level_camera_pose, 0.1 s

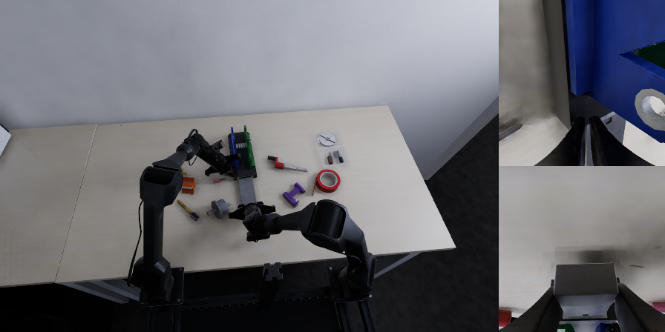R -4 969 439, -9 77 63, -99 1 -15, 40. L -70 961 582, 58 81 -5, 81 -57 11, 4. Camera 1005, -1 84 54, 100 1 0
R499742360491577563401501485040 L483740395558581495581443511004

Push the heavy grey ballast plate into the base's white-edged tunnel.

R499743360491578562401500486000 L483742396558582495581443512004
